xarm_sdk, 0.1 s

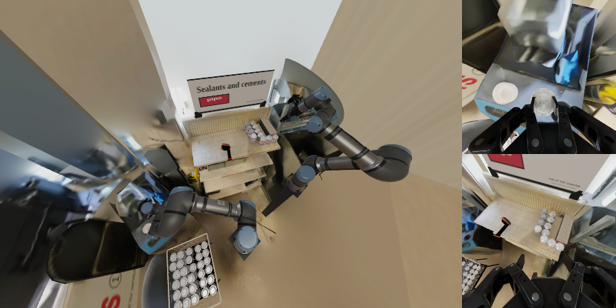R 366 -428 427, 49 -1 -87, -3 -100 0, 87. L 689 753 -194, 30 16 -94, 47 -88 0, 41. Camera 31 403 1072, 44 -39 -81, -66 -76 0
right.set_servo_cartesian([366.3, -427.8, 426.8, -179.9, -29.6, -1.7])
right.set_gripper_position(846)
left.set_servo_cartesian([689.1, 753.0, -193.8, 179.8, -19.7, 28.0])
left.set_gripper_position(398)

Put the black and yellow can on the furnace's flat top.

left.set_servo_cartesian([689.7, 752.2, -232.6, 179.8, -19.7, 28.0])
left.set_gripper_position(251)
